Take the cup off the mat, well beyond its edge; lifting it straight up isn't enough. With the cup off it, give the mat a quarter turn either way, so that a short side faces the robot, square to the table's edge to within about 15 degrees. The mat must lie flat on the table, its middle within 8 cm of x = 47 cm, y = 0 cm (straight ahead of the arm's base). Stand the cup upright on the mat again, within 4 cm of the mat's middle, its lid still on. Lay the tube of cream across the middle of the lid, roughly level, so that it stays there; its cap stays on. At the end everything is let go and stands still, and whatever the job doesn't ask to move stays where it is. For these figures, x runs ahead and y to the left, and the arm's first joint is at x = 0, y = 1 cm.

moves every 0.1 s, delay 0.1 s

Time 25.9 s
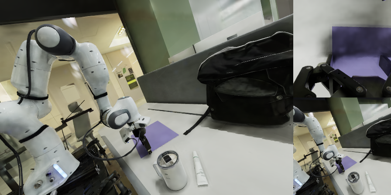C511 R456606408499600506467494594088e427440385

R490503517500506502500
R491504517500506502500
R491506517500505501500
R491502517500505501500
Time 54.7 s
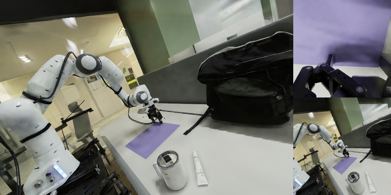C511 R482606477504600498436504577088e423460417

R505508483497504501500
R502508485497503501500
R501509487497502501500
R500509488497502501500
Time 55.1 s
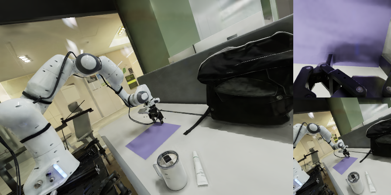C511 R483606476504600498437504577088e423459416

R500509488497502501500
R500500500500500500500
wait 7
R500485499
R500470497
R499458487501505499500
R496449474501509499500
R490454459500512499500
R485462449500513500500
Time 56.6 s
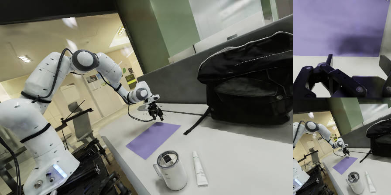C511 R485597474506600499441504581088e422453413

R482471445501513499500
R482477442501514499500
R482479442501514499500
R483479444501514499500
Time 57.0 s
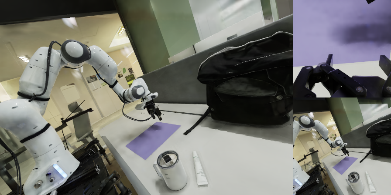C511 R484592460508600500452504587088e420443407

R484478445502514498500
R484478446502514498500
R484478445502514498500
R484477446501515498500
